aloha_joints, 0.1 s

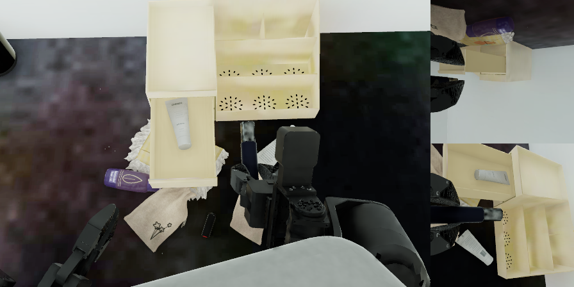R joints 3 -20 23 -136 -81 55 -74, 365 -58 150, 61 16 -78, 4 -98 -17, 28. L joints 43 33 -5 -108 104 11 -35, 300 185 117, 87 -49 -1, 1 0 100, 23. Camera 147 8 883, 34 -1 -94, -2 -100 0
[0.755, 0.575, -0.090, -1.877, 1.818, 0.190, -0.616, 0.25, 0.059, -0.349, 0.406, -2.380, -1.410, 0.957, -1.284, 0.30]

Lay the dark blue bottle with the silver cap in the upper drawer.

[0.755, 0.575, -0.090, -1.877, 1.818, 0.190, -0.616, 0.26, -0.121, -0.246, 0.449, -2.209, -1.489, 1.015, -1.273, 0.11]
